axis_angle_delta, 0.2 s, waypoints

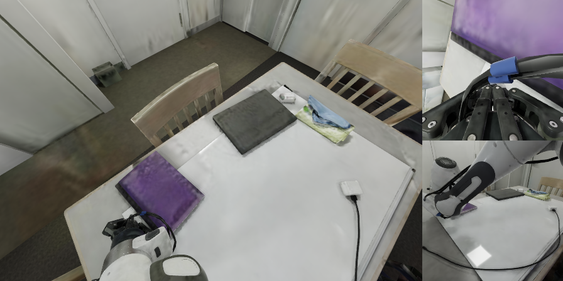R 808 399 23, 61 8 -78, -69 -43 -59, 0. Camera 655 194 544, 34 -29 -89, -65 -76 0

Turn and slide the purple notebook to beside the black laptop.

position: 0.3 -0.8 -0.2; rotation: 0.84 0.16 -0.52 1.2
